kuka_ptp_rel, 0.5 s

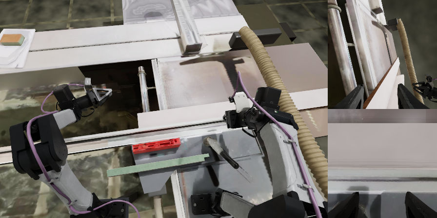R joints -21 83 64 -48 -12 -25, 321 -318 151, 42 6 -91, 11 -99 -1, 48. L joints 18 128 71 22 76 -41, 490 212 109, 48 -86 -14, -18 -25 95, 36. Camera 93 -6 760, 42 -5 -91, -6 -100 3

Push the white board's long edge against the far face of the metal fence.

END
